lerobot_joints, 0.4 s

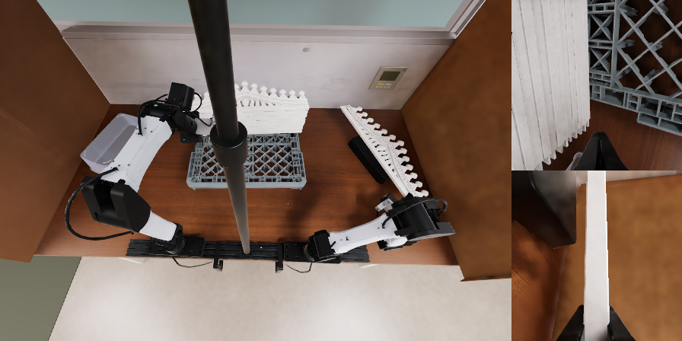R joints -79 126 37 82 -54 -89, 213 -628 93, 90 -42 -7, 2 -12 99, 12. L joints -10 85 83 -57 -2 75, 364 184 252, 51 -7 -86, -86 -8 -50, 0. Camera -145 -47 863, 50 2 -86, 5 -100 0
{"right_j1.pos": -79.1, "right_j2.pos": 126.3, "right_j3.pos": 37.0, "right_j4.pos": 82.4, "right_j5.pos": -53.8, "right_j6.pos": -89.3, "right_grip.pos": 13, "left_j1.pos": -9.9, "left_j2.pos": 84.9, "left_j3.pos": 83.2, "left_j4.pos": -57.0, "left_j5.pos": -2.0, "left_j6.pos": 75.4, "left_grip.pos": 0}

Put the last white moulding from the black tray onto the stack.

{"right_j1.pos": -78.4, "right_j2.pos": 106.5, "right_j3.pos": 37.6, "right_j4.pos": 79.7, "right_j5.pos": -55.3, "right_j6.pos": -75.0, "right_grip.pos": 0, "left_j1.pos": -9.9, "left_j2.pos": 84.9, "left_j3.pos": 83.2, "left_j4.pos": -57.0, "left_j5.pos": -2.0, "left_j6.pos": 75.4, "left_grip.pos": 0}
